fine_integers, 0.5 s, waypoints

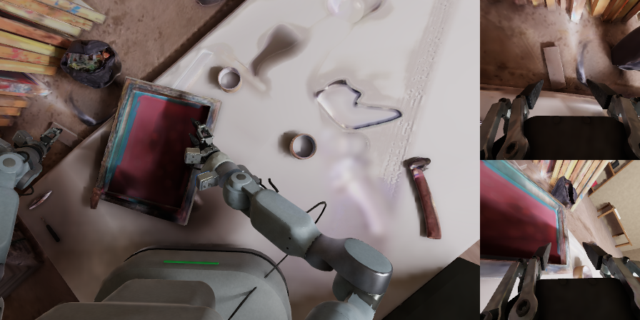R 443 24 198, 68 56 -47, 68 -23 70, 64. L 419 540 127, 39 20 -90, 75 -64 18, 83. Camera 299 -198 1147, 4 7 -100, 0 -100 -7
44272,2438,19835,18073,18752,15487,6397,41851,54008,12660,-27478,-13228,-7017,8252

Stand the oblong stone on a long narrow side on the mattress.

37019,6497,22047,10192,21761,15880,6470,42789,54684,10892,-26273,-14028,-5641,8294
